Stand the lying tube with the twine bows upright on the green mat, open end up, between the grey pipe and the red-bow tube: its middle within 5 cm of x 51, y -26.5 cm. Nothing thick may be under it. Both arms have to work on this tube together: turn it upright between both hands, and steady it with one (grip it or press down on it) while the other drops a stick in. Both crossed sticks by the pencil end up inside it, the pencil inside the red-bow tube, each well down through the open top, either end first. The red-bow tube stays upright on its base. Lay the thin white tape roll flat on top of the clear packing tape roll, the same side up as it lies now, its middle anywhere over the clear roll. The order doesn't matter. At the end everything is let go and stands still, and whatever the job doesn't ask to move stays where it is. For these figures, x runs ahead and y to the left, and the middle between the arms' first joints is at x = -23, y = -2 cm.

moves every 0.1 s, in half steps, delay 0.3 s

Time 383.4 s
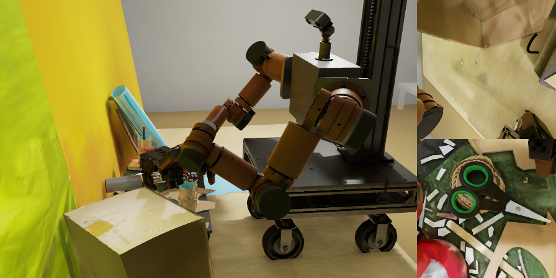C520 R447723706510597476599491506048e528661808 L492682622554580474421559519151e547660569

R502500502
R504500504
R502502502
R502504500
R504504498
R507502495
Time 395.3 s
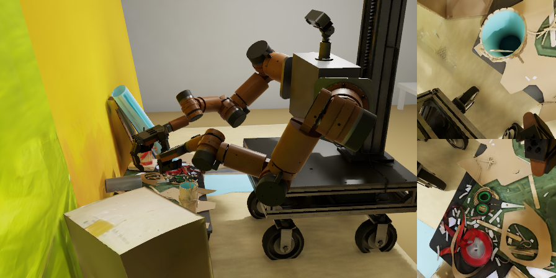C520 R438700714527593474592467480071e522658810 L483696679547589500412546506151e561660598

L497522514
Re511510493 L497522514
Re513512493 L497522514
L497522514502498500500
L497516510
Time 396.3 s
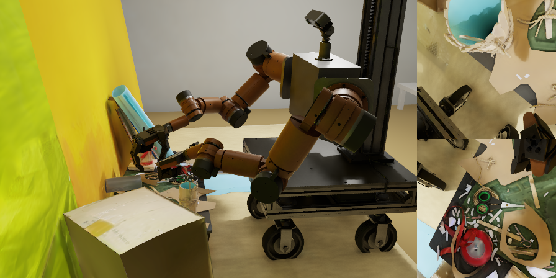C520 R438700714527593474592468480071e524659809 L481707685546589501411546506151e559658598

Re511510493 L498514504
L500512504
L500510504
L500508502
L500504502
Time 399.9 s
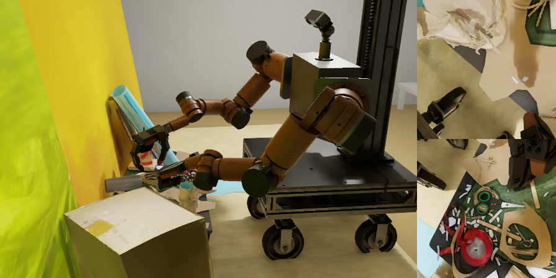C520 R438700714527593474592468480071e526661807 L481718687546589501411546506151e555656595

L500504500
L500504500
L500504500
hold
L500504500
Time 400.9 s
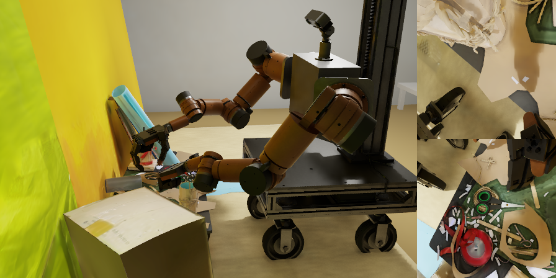C520 R438700714527593474592468480071e526661807 L481720687546589501412546506151e553655594

L500500500
hold
hold
hold
L496500498
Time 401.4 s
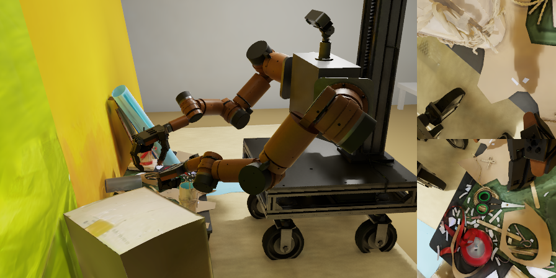C520 R438700714527593474592468480071e526661807 L481720687546589501411546506151e553655594

L495502493
L491502489
L487500487
L485500486
L485500486
L491500491
L500500500
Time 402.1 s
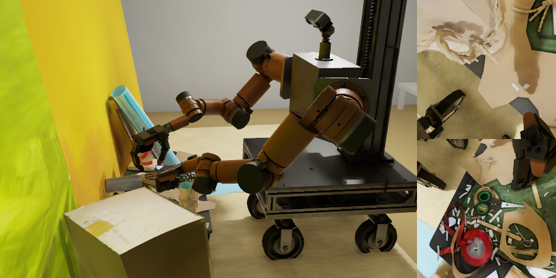C520 R438700714527593474592468480071e526661807 L478720685546589501411546506151e551654593

L500500500
L496502496
hold
hold
hold
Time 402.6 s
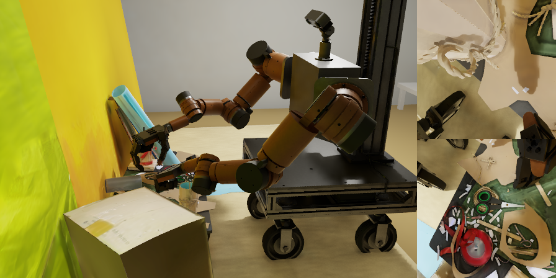C520 R438700714527593474592468480071e526661807 L477720684546589501411546506151e551654592

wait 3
L498496498
L498492498
L496494496
L494498495
L496500496
L496500498
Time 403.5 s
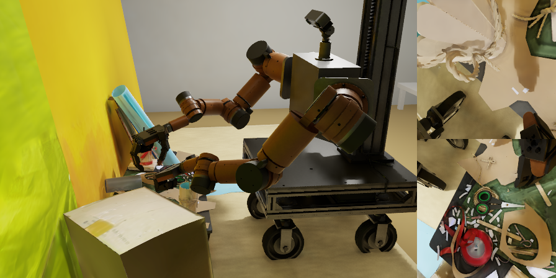C520 R438700714527593474592468480071e526661807 L477720684546589501411546506151e550654592

L496500498
L496498498e489494491
L496498496e489492489
L496500496
L498500498
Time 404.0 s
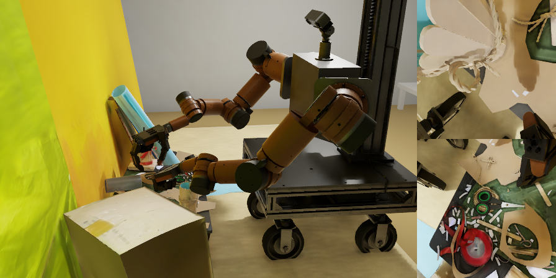C520 R438700714527593474592468480071e526661807 L476719683546589501411546506151e550653591

L496500498
L496500496
L496502498
L496502498
hold
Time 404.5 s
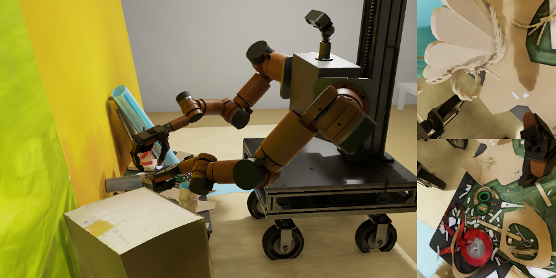C520 R438700714527593474592468480071e526661807 L475719682546589501411546506151e548652590

hold
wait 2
L500502500
hold
L502502500
hold
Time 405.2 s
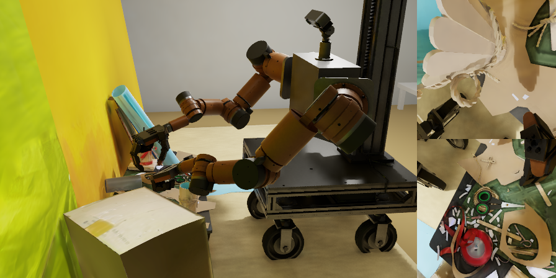C520 R438700714527593474592468480071e526661807 L475720681546589501411546506151e548652590

L500504500
hold
L500502500
L500500500
hold
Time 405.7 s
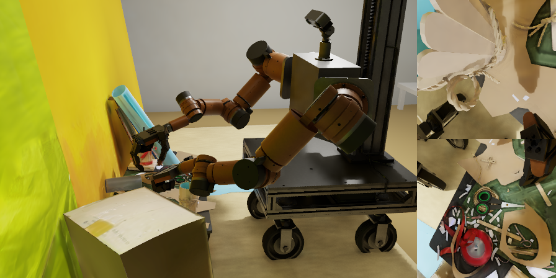C520 R438700714527593474592468480071e526661807 L475720681546589501411546506151e548652590

hold
hold
L500502500
hold
hold
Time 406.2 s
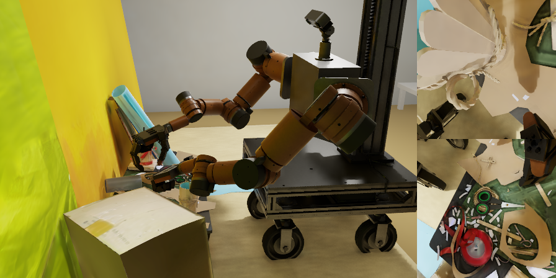C520 R438700714527593474592468480071e526661807 L475720681546589501411546506151e548652590

hold
L502502504
L503502508
L505500511
L505500509
L504500504
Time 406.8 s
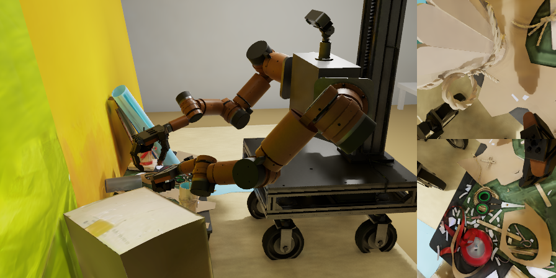C520 R438700714527593474592468480071e526661807 L475720682546589501411546506151e548652591

L504500504
L503500506
L501500506
L501500506e492492499
L503500506e492492497
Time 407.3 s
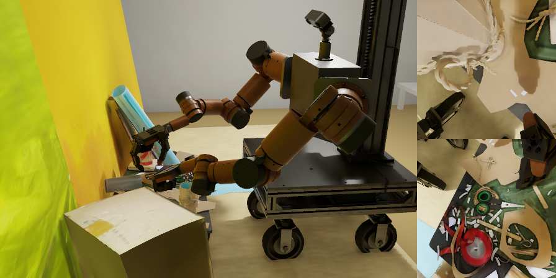C520 R438700714527593474592468480071e526661807 L476720684546589501411546506151e548652592

L502500504
hold
L502500504
L502500504
L502500504
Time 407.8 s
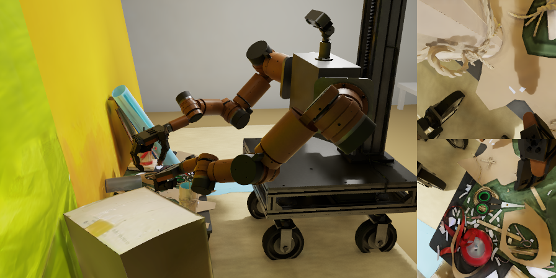C520 R438700714527593474592468480071e526661807 L477720685546589501411546506151e548650592

L502500504
L502500504
L502500504
L504500504
L504500504
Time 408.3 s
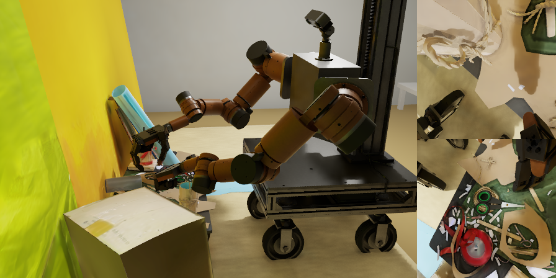C520 R438700714527593474592468480071e526661807 L477720686546589501411546506151e548650593

hold
L502500502e492492497
Le492492497
hold
hold
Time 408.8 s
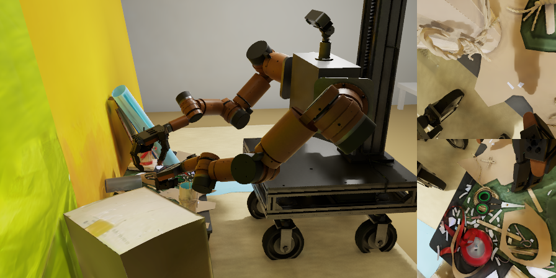C520 R438700714527593474592468480071e526661807 L478720687546589501412546506151e548650593

hold
hold
hold
hold
hold
